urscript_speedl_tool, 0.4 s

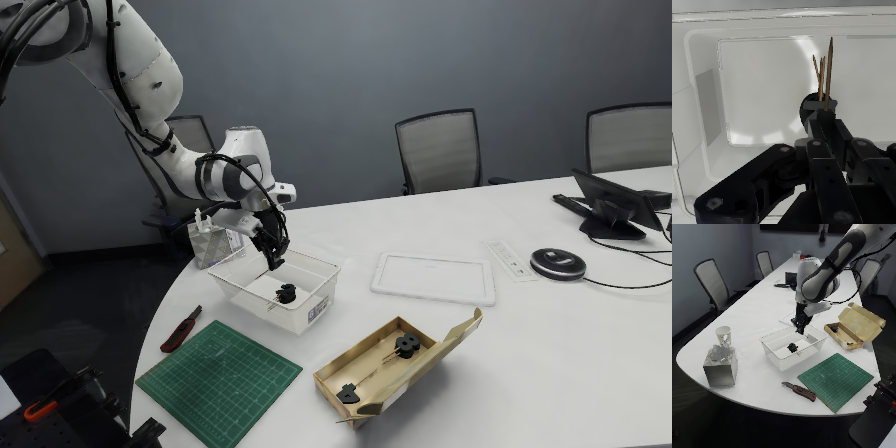R -206 480 745, 1 100 0, -80 1 60, 13. Camera 631, -4 46 89, 100 9 0

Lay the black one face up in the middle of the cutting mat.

speedl(in_tool([0.274, -0.040, 0.019, -0.01, 0.00, -0.07]), a=5)
rq_move(255)
